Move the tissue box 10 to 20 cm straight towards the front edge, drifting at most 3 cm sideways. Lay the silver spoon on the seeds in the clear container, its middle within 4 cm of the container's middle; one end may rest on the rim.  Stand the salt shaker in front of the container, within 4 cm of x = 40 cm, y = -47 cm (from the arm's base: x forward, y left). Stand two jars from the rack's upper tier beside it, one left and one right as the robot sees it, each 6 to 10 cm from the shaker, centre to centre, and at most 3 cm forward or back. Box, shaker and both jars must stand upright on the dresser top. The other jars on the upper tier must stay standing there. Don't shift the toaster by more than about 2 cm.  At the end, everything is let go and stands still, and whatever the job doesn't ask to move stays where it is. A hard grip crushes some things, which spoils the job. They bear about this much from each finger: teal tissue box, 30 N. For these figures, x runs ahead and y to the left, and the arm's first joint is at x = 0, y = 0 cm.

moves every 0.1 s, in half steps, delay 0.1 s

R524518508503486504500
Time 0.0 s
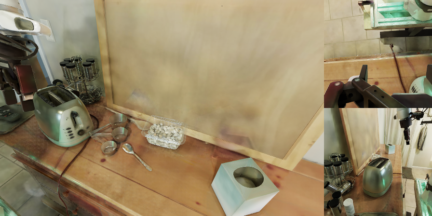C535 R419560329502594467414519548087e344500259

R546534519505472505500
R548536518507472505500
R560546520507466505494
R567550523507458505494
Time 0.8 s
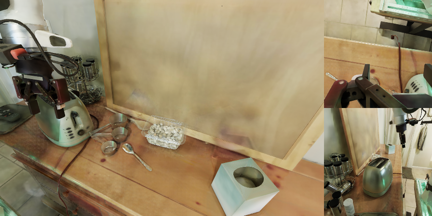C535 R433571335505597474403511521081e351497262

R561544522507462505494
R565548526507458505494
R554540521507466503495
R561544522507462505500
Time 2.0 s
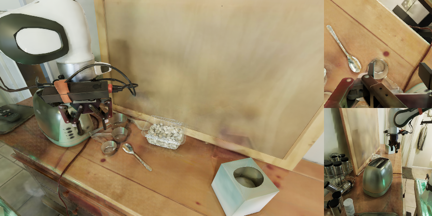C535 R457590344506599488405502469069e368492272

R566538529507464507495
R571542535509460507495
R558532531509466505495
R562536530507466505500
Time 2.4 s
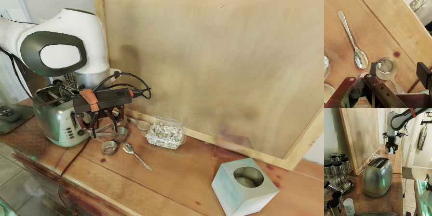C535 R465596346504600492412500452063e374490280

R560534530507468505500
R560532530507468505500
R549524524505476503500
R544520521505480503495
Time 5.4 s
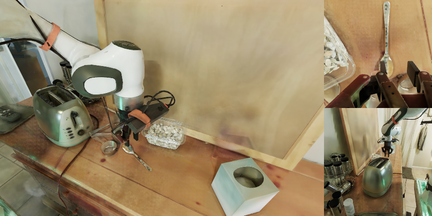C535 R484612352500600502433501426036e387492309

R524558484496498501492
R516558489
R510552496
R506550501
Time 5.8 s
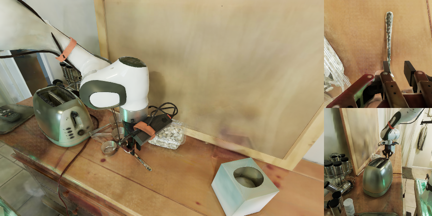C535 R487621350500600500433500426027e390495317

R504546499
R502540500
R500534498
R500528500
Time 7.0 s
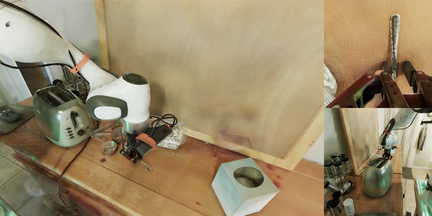C535 R488632350500600499433499425027e393499325

R496504501
R494504499
R494504499
R494504499
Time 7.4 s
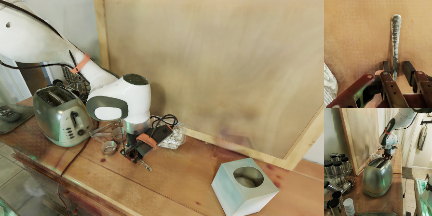C535 R488632350500600500433500425027e394499325

R494504499
R494504499
R494504499
R494504499
R494504499
R494504499500498500472
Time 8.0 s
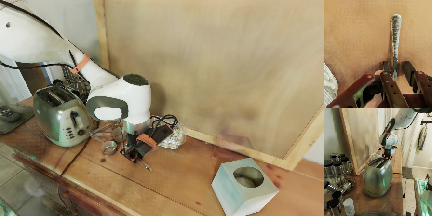C535 R488632350500600500433500425027e394499325

R494504499500498500472
R494504499500500500474
R493498495498500500483
R493498495498500500492
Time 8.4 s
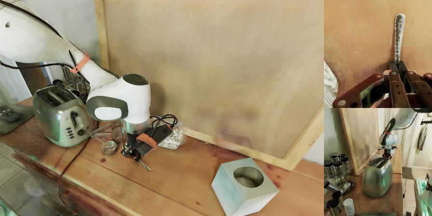C535 R488632350500600500434500425006e394499324

R493498495498500500493
R493498495498500500493
R493498495498500500493
R493498495
R493498495
R493498497
R495498497
R503482506
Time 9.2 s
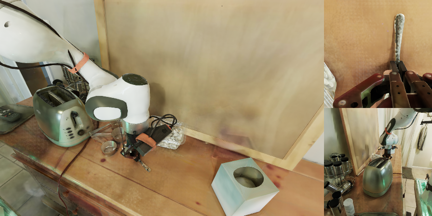C535 R487632350500600500434500424006e394498324

R512468512
R514436514
R514404514
R517376515504502497493
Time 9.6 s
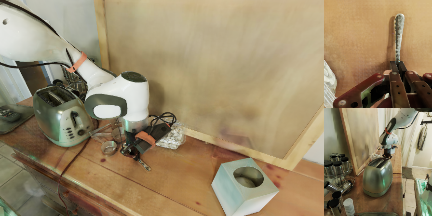C535 R487628350501600498435499424006e392497321

R519358515505502493493
R528368522506504489493
R533386529506504489493
R551414540504504487493
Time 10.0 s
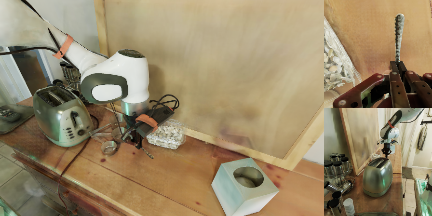C535 R491612353507600500434504425006e389494314

R567436550502504488493
R559458539498504490493
R568474545496504490493
R580486553498504490493
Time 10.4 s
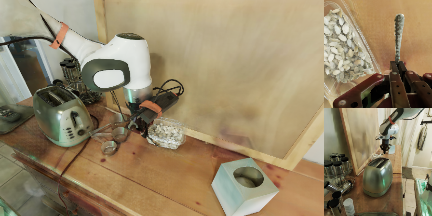C535 R496605358512599502435509425006e388494313

R594490565498504488493
R585494557498504490493
R593500559500502488493
R597506561500502486493
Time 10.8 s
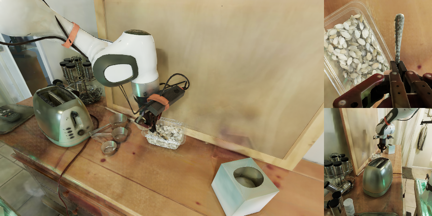C535 R504604365517599500434512426006e391497321

R588504554502500488493
R584518551502500488493
R575528546502500488493
R561526538502498489493
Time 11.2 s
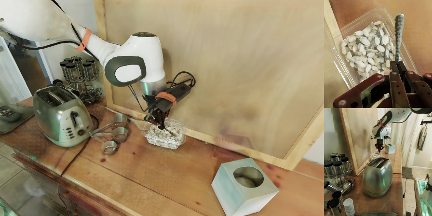C535 R513606370523597500433516427006e395501328

R550530532503498491493
R541528528503498491493
R537526524503498493493
R532524521503498493493
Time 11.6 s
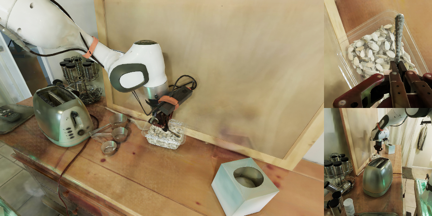C535 R516611372526596499434517427006e397504332

R528522520505498495493
R525516518505498495493
R523516514
R520516513
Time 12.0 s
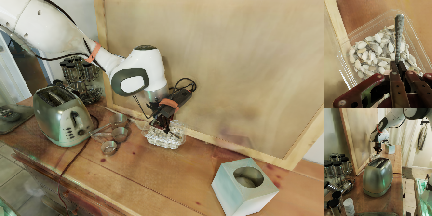C535 R517614373528596499434519427006e398505334

R518518513
R516516513
R516512513
R516506513
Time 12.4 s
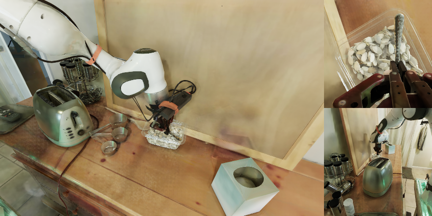C535 R518616373529596499434519427006e398506335

R516502513
R516502513
R516500510
R515500508
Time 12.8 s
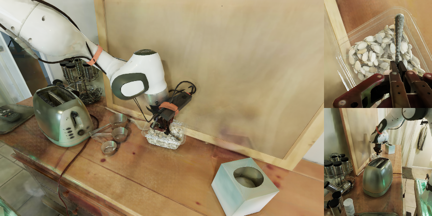C535 R518617374529596501435521427006e399507335

R511500506
R507500505
R503500504
hold
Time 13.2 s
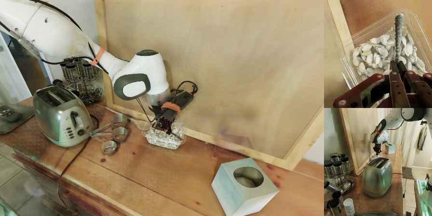C535 R520617375529596502435521427006e400507336

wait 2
R496500499
R496500499
R496500499
R496500499
R496500499
R496500499
R496500499500500502523
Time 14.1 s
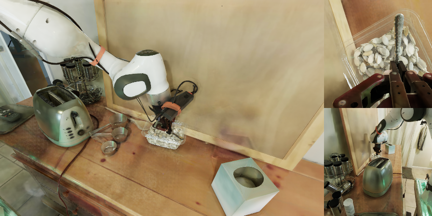C535 R520617375529596502436521426006e400507336

R496500499500500502523
R496500499500500502523
R496500499500500502515
R498498498500500502506
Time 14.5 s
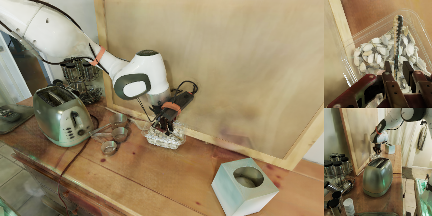C535 R520617375529596502435521427030e400507336

hold
hold
hold
R498496502
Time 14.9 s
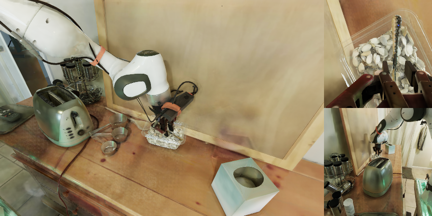C535 R520617375529596501435520427030e400507336

hold
hold
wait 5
R502460498502508498500
R504418497506514497500
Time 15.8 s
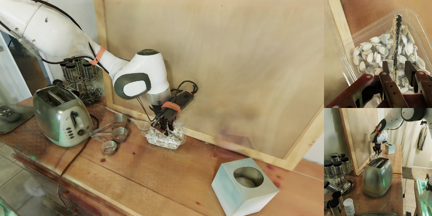C535 R520616375528596502435521427030e399506334

R514398489512528498500
R521394478516538497500
R536416463515544495500
R551440453515546495500
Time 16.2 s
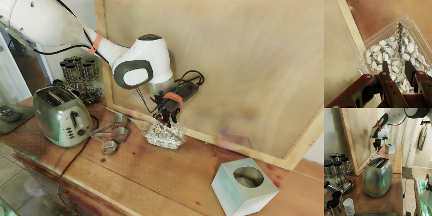C535 R524600372530595507425528440030e398503330

R564464449515546495500
R574480447518546497500
R571488454514542498500
R578492454514540498500
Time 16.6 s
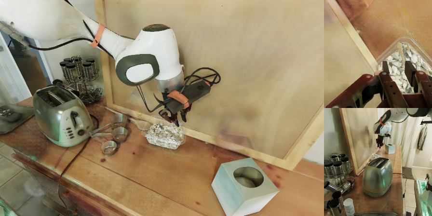C535 R533594364533594510415534459030e401503327

R584496457513542496500
R579498464512538496500
R583500462512540496505
R587500461513540496505
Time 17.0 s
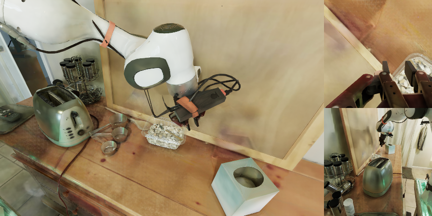C535 R543592356536593511410538478031e406506327

R580500466512538498505
R585502461514538498500
R588502459514540498500
R583504464512536498500
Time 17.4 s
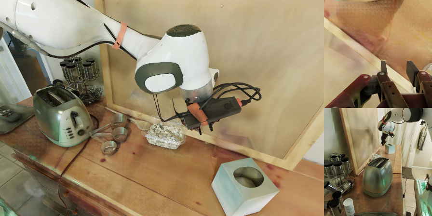C535 R553590349539591513408540497035e411510326

R585508461512538498500
R589510461514540498500
R581512466512538498500
R587514461514538498500
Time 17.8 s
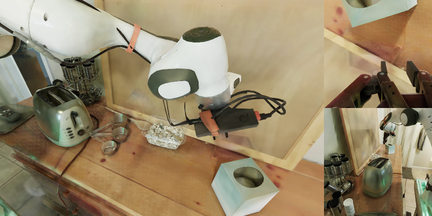C535 R562589342542590513409540514035e417514325

R585516463512538496500
R581516466512536496500
R561518479508526499500
R555520487506522499500
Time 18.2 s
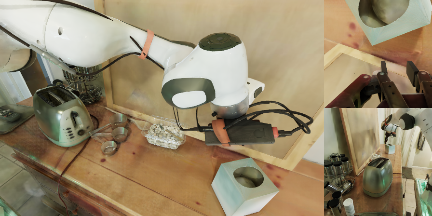C535 R572589335545588512414540531035e424520324

R549518492506520499500
R547518492506520499500
R543518491504518499500
R537520492504516499500
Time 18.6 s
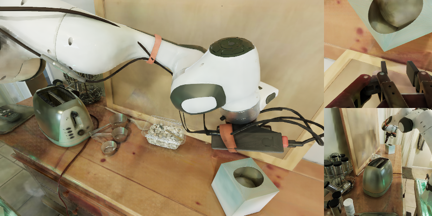C535 R577589333547588512416539539035e427523323

R534520494502514500500
R530520497502512500500
R528518499502512500500
R526518500502512500500
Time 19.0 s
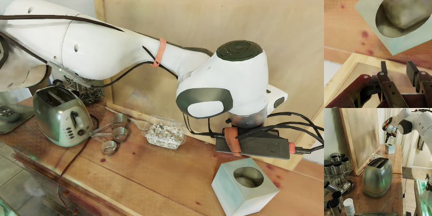C535 R580590331548587512418539543035e430526322

R523520502502510500500
R517520505500508500500
R513520508498506500500
R512520508498506500500
